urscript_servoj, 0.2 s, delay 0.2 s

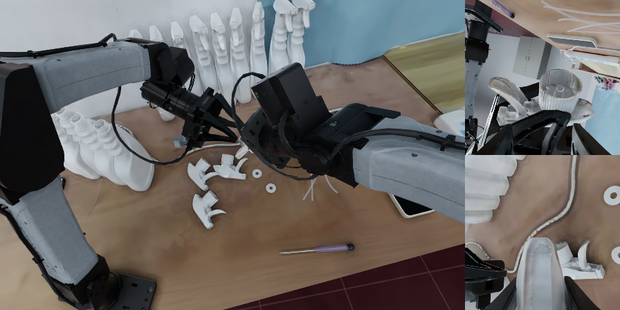R joints 48 100 74 -20 1 72, 325 46 147, 48 50 -72, -24 -72 -65, 29. L joints -11 115 88 -69 69 -100, 325 85 166, -22 -91 -35, 96 -13 -25, 43. Camera 42 -1 552, 50 17 -85, 18 -98 -9
servoj([0.8416, 1.7511, 1.2958, -0.3486, 0.0227, 1.2636]) # right
rq_move(179) # right
servoj([-0.1947, 2.0069, 1.5302, -1.1981, 1.2038, -1.7367]) # left
rq_move(143) # left

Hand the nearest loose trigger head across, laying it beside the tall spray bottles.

servoj([0.6195, 1.8957, 1.5386, -0.4681, -0.0317, 0.7669]) # right
rq_move(216) # right
servoj([-0.2346, 2.1323, 1.8858, -1.5116, 0.7555, -1.2075]) # left
